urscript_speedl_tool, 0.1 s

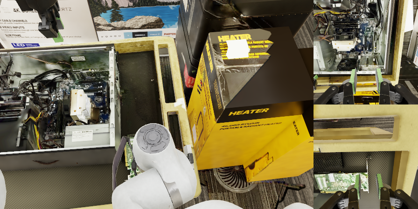R -13 885 185, -1 100 0, 12 0 -99, 33. L -271 607 512, 0 100 -2, -8 2 100, 39. Camera 957, 0 90 43, 100 0 0

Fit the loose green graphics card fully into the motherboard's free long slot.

speedl(in_tool([0.003, 0.003, 0.065, 0.00, 0.00, 0.00]), a=5) # right
rq_move(158) # right
speedl(in_tool([0.000, 0.000, 0.000, 0.00, 0.00, 0.00]), a=5) # left
rq_move(141) # left
